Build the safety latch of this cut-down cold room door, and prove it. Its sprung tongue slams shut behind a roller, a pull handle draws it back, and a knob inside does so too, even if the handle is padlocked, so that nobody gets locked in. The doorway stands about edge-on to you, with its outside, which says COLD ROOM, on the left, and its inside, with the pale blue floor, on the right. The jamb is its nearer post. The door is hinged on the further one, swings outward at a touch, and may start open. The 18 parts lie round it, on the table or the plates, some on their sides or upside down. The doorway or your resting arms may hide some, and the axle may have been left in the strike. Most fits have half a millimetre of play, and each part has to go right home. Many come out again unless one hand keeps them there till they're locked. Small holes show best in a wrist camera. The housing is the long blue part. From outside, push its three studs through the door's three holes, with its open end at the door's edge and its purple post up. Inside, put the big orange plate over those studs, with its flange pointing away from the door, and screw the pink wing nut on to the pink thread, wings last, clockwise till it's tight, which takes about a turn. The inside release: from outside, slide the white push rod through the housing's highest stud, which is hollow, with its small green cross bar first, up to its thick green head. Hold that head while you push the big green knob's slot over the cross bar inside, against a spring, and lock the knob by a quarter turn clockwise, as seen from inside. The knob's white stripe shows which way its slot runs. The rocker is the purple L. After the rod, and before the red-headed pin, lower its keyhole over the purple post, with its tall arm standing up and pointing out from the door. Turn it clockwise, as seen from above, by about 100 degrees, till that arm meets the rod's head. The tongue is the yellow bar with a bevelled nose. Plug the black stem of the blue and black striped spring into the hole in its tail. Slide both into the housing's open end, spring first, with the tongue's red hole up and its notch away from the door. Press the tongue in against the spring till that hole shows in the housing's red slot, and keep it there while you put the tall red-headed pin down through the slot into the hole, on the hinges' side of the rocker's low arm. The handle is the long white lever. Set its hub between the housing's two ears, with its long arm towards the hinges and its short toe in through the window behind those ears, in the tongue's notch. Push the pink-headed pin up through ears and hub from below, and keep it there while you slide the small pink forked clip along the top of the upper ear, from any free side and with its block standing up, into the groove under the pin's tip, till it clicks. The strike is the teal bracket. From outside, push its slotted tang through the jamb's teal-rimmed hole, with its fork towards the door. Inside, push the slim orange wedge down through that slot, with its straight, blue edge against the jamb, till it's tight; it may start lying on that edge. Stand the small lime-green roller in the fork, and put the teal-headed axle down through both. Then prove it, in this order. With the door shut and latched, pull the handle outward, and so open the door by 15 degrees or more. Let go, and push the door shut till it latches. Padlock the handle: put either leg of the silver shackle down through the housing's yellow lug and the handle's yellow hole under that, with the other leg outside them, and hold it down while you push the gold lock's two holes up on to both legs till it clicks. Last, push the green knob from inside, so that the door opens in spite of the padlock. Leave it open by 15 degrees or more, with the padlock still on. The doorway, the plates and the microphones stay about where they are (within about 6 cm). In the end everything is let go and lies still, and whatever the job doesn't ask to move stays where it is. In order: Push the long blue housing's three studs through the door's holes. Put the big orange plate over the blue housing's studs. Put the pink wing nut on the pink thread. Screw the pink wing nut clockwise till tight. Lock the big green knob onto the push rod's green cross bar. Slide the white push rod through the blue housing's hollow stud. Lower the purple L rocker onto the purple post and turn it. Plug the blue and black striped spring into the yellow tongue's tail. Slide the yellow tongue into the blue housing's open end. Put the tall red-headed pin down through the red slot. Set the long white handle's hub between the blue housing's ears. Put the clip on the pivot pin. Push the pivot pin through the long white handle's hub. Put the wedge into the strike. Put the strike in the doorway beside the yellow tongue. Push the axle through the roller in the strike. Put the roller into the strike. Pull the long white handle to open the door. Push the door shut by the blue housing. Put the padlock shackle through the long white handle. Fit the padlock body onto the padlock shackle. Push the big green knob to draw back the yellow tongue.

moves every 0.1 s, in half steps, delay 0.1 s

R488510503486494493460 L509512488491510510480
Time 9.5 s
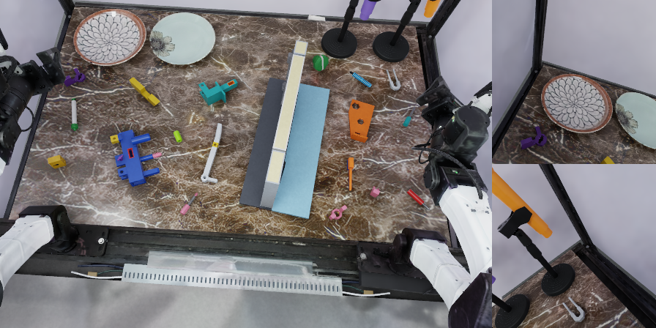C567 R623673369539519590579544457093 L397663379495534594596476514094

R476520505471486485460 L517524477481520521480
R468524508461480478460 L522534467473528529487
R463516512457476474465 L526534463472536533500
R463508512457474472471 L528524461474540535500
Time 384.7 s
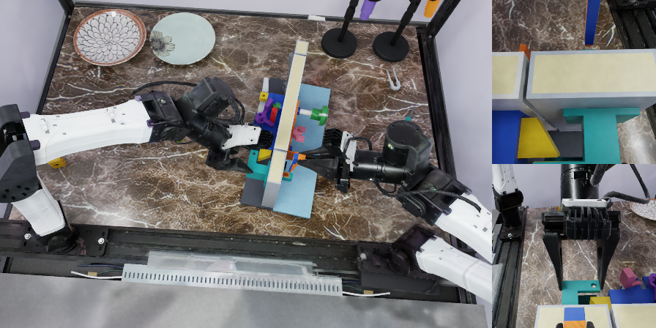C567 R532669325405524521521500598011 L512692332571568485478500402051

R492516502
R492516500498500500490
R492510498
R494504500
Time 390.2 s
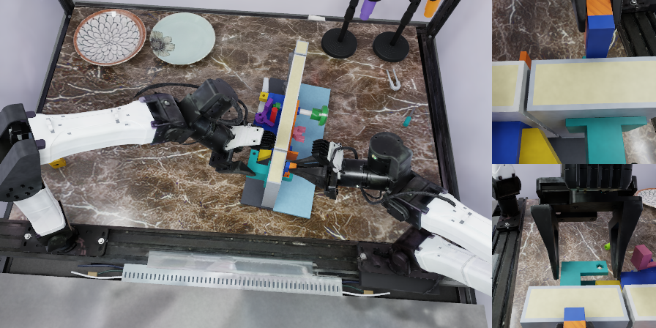C567 R530681325405525520521501598011 L514693332572567485478501403063

L486496499
L488496497
L490494494
L470478499
L452462506500500504500
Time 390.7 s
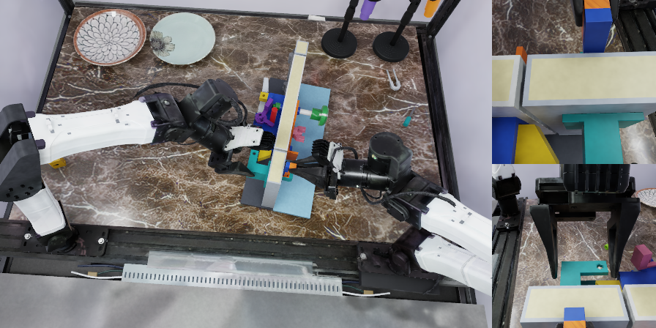C567 R530681325405525520521501598011 L513693331571568484478500403063

L441444513
L437434521502498498500
L457452514
L472478503
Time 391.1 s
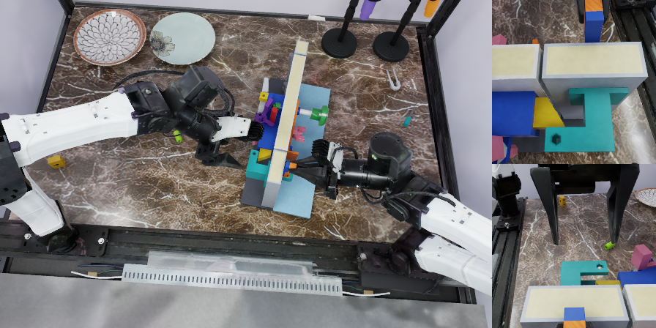C567 R530681325405525520521501598011 L506685334571569486479502402063

L488498497
L494506496
L496504498
L496502500
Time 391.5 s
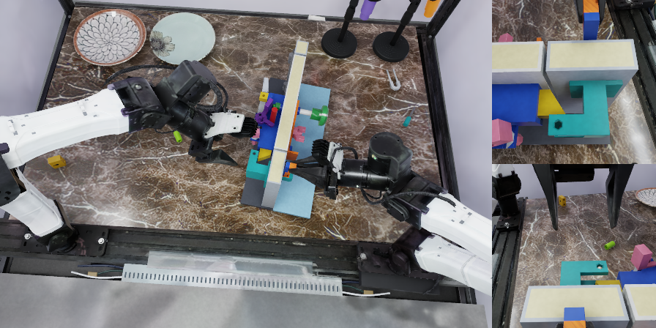C567 R530681325405525520521501598011 L503683334571569486479502402063

hold
L498504502
L498504502
hold
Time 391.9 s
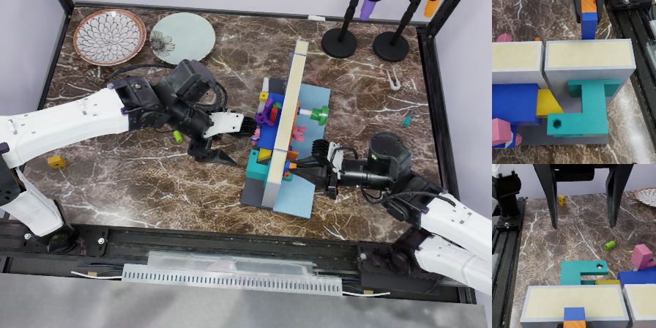C567 R530681325405525520521501598011 L503683334571569485478501402063

hold
L500504500
L500504500
L500504500
hold
R500502500
R498504500502500502490
R498510500
R498516500500500500490
R498522500498500498490
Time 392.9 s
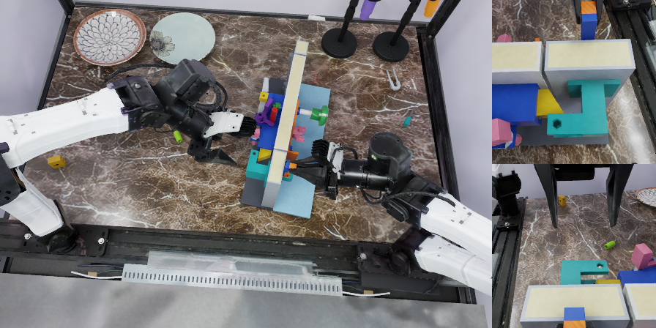C567 R530682325405525520521501598011 L503683334571568485478501402063

R500524498496500496490
R502526498494500494490
R504526496494502494490
R504528496494502492490
R506532496492502492490
R506540496489502489490
R506538496490502491490
R506538496490502491490
R506536496490502491490
R506536496492502490490
R506534496492502490490
R506536494492502490490
R506534494492502490490
R506532494492500492490
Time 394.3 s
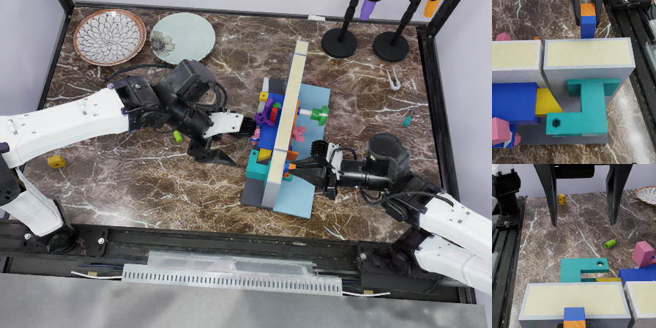C567 R529682325405525520521501598011 L503683334571569485478501402063

R506530494492500492490
R506528494492500492490
R506528496492500492490
R506528496492500492490
R506528494492500492490
R506528496492500492490
R506528496492500492490
R506528496492500492490
R506528496492500492490
R506528496492500492490
R506528496492500492490
R504516496496500496490 L488500509492486506468
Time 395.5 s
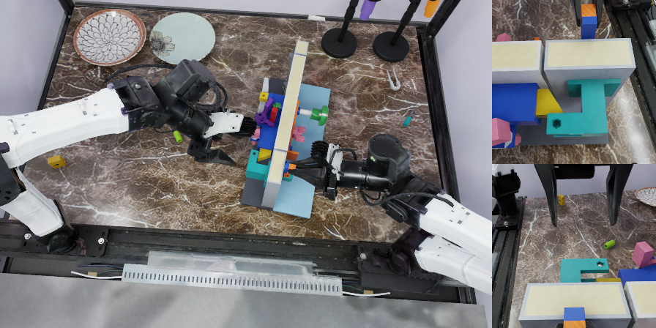C567 R529682325405525520521501598011 L503683334571568485478501402063

R500502496498498500490 L477500519485474515468
R502500498 L463498528477462521480
R502500500500500500490 L454492532473454523500
R502500500500500500522 L454484534473450523500
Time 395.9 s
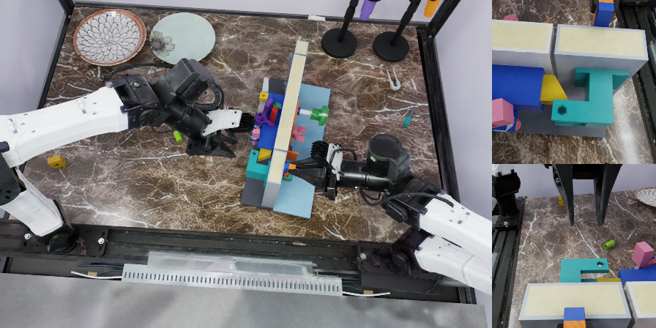C567 R529682325405524520521501598011 L500684336569572487488493401031

R502500500500500500522 L455478530473450521500
R502500500500500500520 L455480528475450519500
R492464508510500509500 L453482528475450519500
R514442505515498513500 L453488526477452519500
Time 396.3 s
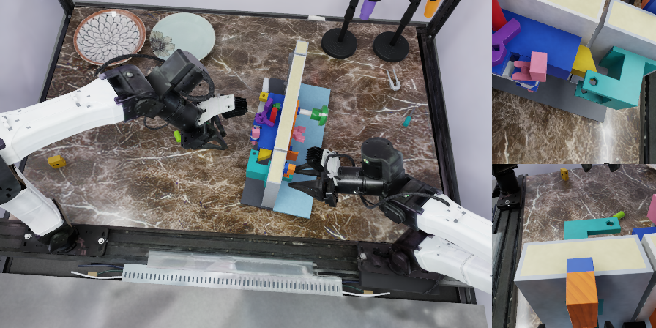C567 R531691323408535517521509597032 L495685340563577492512480403031

R542442498513498511500 L455486526477452517500
R565448509510510509495 L457492524479454517500
R573464524506522506495 L455498524479454517500
R547480516502516502500 L467494518485466513500
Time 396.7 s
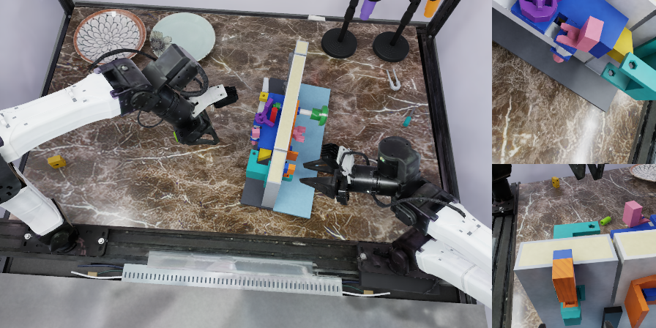C567 R538686325408531525528506596030 L490686343557582495534471411031

R545492524500520502500 L467496520485464511500
R552494531502526502500 L467500520485462511500
R544488530506522504500 L471498517489470511500
R552492533504530502500 L467504520487466513500
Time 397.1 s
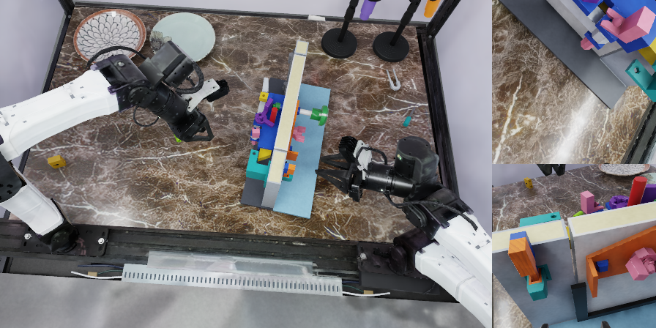C567 R547686330413532537542508590028 L486688346553585498550467420031

R556498535502532502500 L463512520485462515500
R546504530500528500500 L469508516489468513500
R558506539498534500500 L463516518487464515500
R560506541496536502500 L461522518485462517500
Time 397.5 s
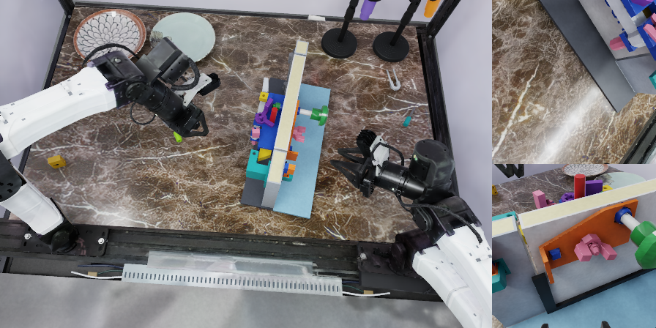C567 R556686335420532551556507583028 L483689349550587501562465430031

R550502534498530502500 L463520514487468517500
R556502537496536502500 L459526516485464517500
R556504537494536502500 L457530516483460519500
R566506545490544502500 L451534520481454521500
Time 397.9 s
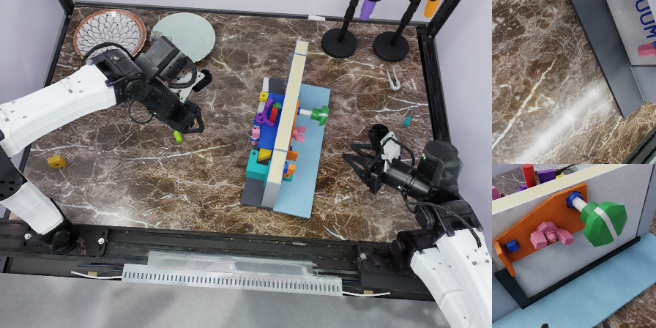C567 R564689339430535562569510572028 L480691352546589503574464443031

R575510550488550501500 L447536523479450523500
R568512547484548501500 L445536521481448523500
R566512545482548501500 L445534521481446523500
R564508545482548501500 L445534521481446523500
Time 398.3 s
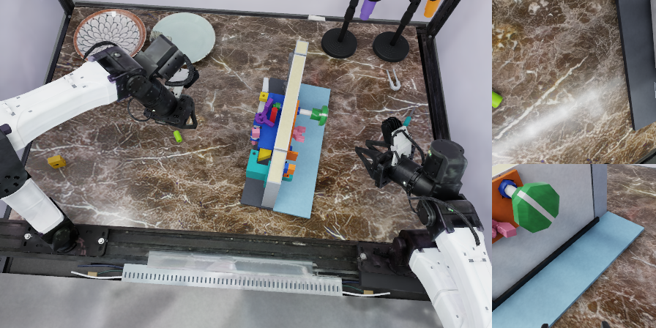C567 R574693345445543572583516553028 L474695356538592505587466464031

R562500545482548501500 L445534521481446523500
R558490547484548501500 L443534521483446523500
R556484547486550501500 L443532521485446521500
R558484549488552499500 L443530521485446521500
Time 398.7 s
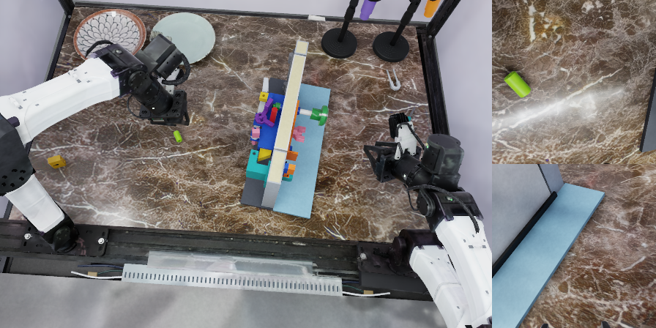C567 R582700348462556574592522531028 L469700360530595506595471489031

R560484549490552496500 L443532519485448523500
R562486549492552494500 L443534519485448523500
R561486551492552494500 L445532517485448523500
R561488551494554492500 L456520510489462519500
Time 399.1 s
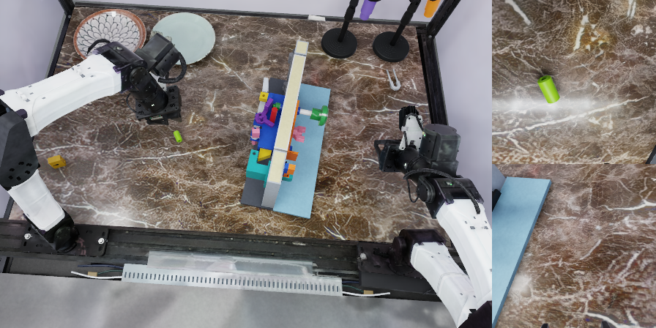C567 R591704352481567572597522505028 L464705363522597506596477513031

R561488553496554490500 L466510504493474514500
R563488555497554488500 L478500499496486510500
R565488555499554488500 L482494497498492508500
R547474550507542490500 L482494497498494508500
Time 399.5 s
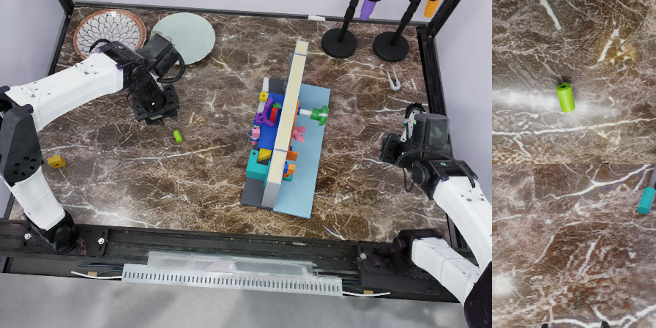C567 R599710355502577564597515480028 L461707365518598505595481526031

R543472550511538489500 L482494497498496508500
R538472548513534489500 L486494499500498508500
R539474552511534487500 L490492500
R528470549514526491500 L496492502
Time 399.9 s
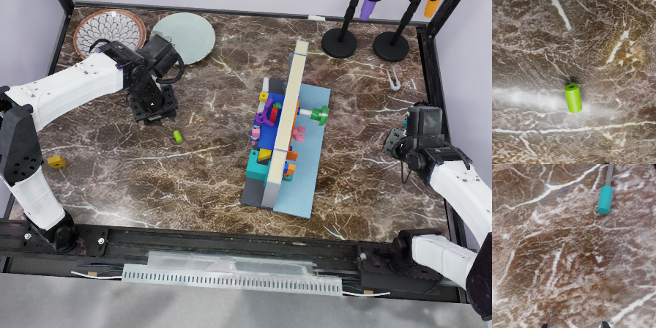C567 R605713357517580557593507463028 L459708364515599505595485527031

R524466549518522491500 L500492504
R522464547520520491500 L502494502
R522468547518520491500 L502496502
R520468549518520491500 L504496502
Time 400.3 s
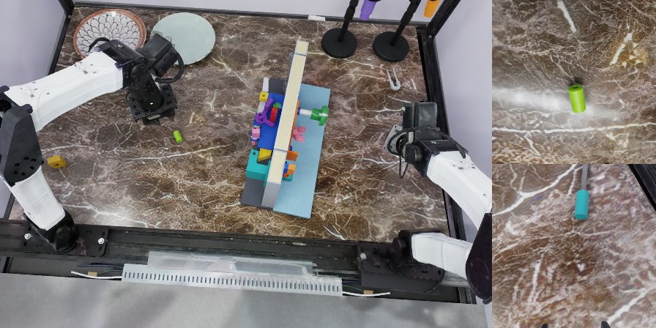C567 R608715359525581553589502454028 L459707365513599505595486527031

R520466549518518491500 L504498500
R520466549520518491500 L502498500
R518466545520516493500
R512466543520512495500
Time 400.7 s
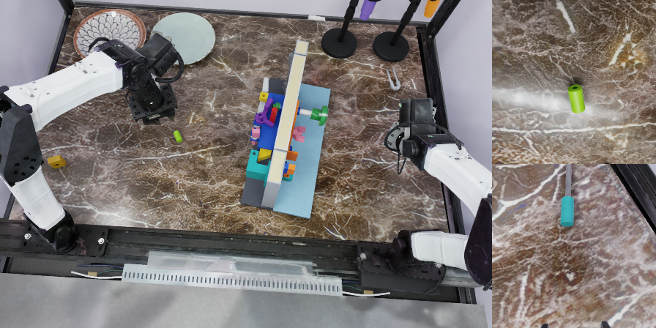C567 R611716360532581550586498448028 L459707365514599505595485527031

R508464542520508497500
R506462542520506497500
R504462540520506497500
R504462540520506497500
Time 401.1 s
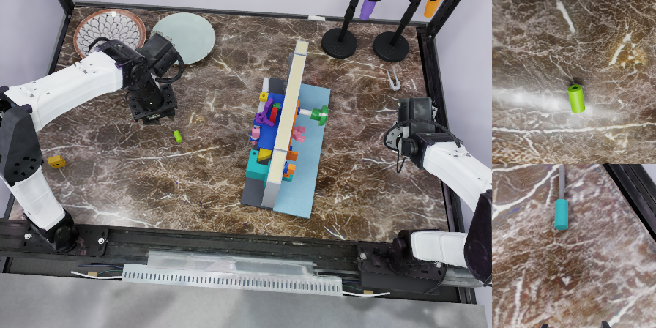C567 R612716360533581549584497446028 L459707365514599505595485527031

R504462540520504497500
R504468536518504497500
R501478524512502497500
R500490510
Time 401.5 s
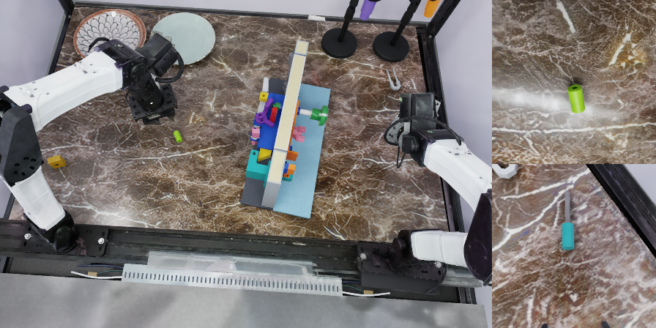C567 R612712365535577554583500445028 L459707365514599505595485527031

hold
hold
hold
hold
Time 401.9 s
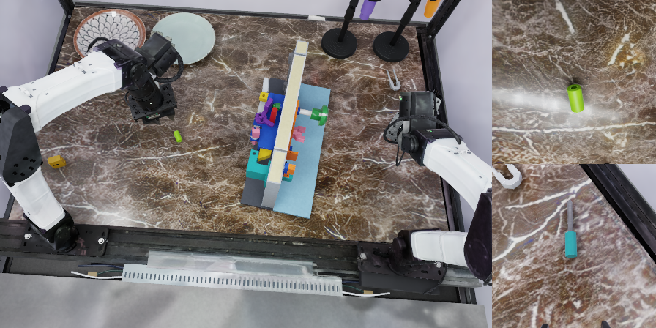C567 R612711366536575555583501444028 L459706365514599506595485527031

R509520518500496502500 L512530503502492498500
R518536537502494502500 L524556509504486496500
R520540541502492502500 L529562511506484494500
R522540545504492502500 L533564518508482494500
R518530549508490502500 L533570520508482496500
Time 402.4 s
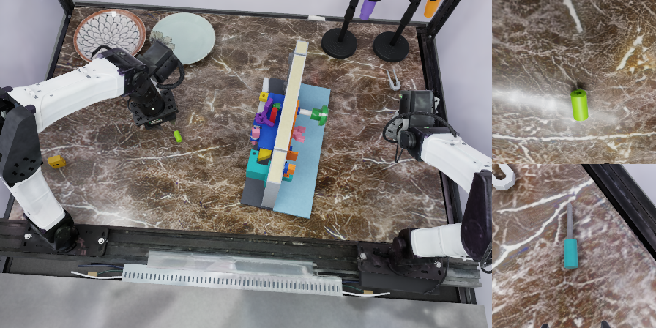C567 R615716370536576554583500444028 L459712364515599506593484533031

R520534547506490502500 L525576519504484498500
R520536541504492502500 L519578513502488502500
R512520531504492502500 L515556513502492502500
R510514532506492502500 L512548509
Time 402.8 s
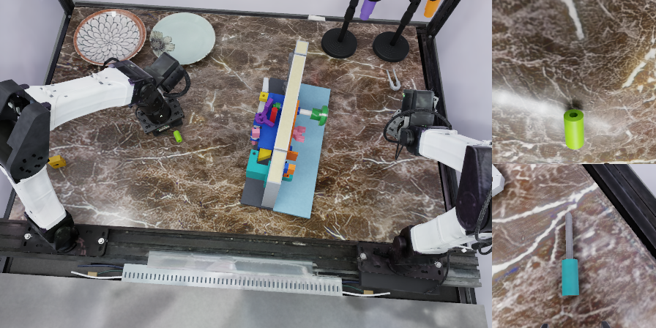C567 R618723374536575555583500444028 L461721365515599508591483539031

R509512528504494502500 L508544506500498502500
R511514523 L504544502
R509518516 L504544502
R507516512500496502500 L504542502
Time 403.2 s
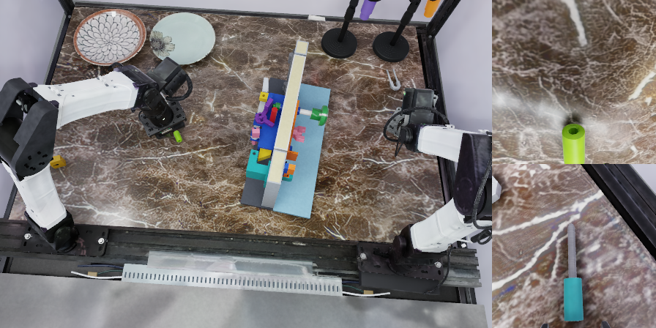C567 R620725378536575556583501444028 L462724365515599508590483540031

R507516512 L506540502498500504500
R504512510 L506534502
R506512510 L506530502
R506512510498496502500 L506522502
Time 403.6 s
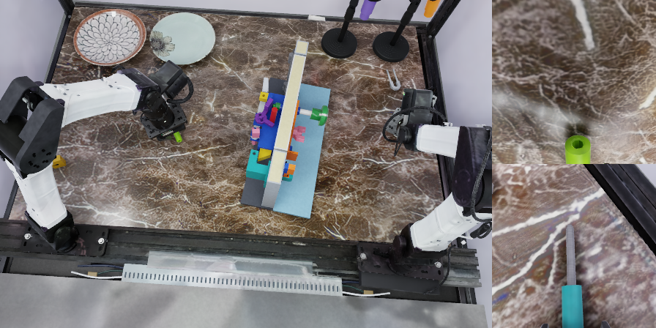C567 R621728379537575555583501444028 L462727365514599507590484540031

R507514512 L506520502
R504512508 L506520502
R502508504 L504520502
R502504502 L504518502
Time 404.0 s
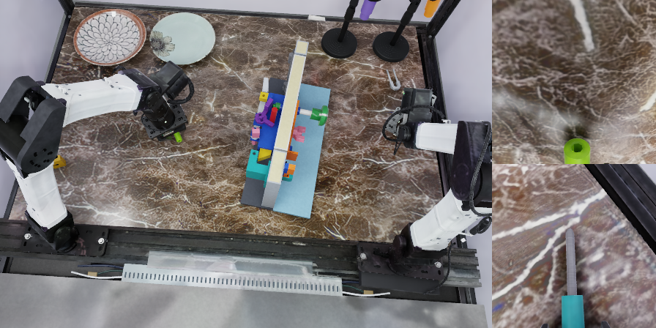C567 R621729380537575555583500444028 L462728365514599507590484540031

L502510502
R502504500
R502504500
hold
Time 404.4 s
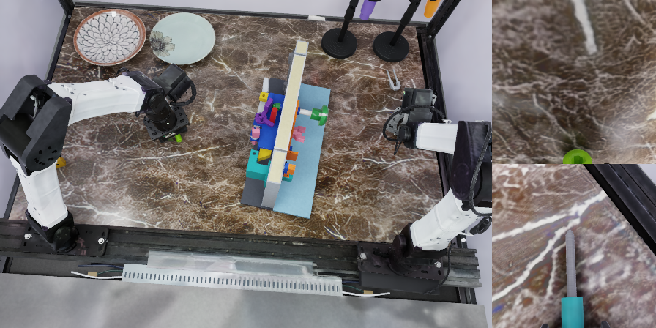C567 R622729380537575555583501444028 L463730366513599507590485540031

hold
hold
hold
hold
